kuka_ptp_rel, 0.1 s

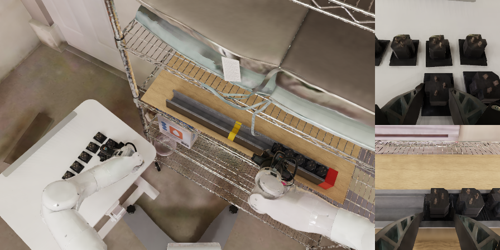R joints 72 -32 -81 -142 139 -22 -70, 404 -317 239, 71 -40 -58, -50 -87 -1, 42. L joints 13 -46 26 -84 -139 -34 71, 489 384 -6, 35 61 -71, 87 -49 0, 31. Camera 72 22 1206, 43 -2 -90, 0 -100 2

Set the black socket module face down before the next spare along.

R: PTP_REL {A1 0.12, A2 -0.43, A3 -0.19, A4 0.00, A5 0.30, A6 -0.21, A7 0.33}
R: GRIP(40.2)
L: PTP_REL {A1 -0.05, A2 -0.05, A3 0.00, A4 -0.01, A5 0.07, A6 -0.01, A7 -0.03}
L: GRIP(40.7)
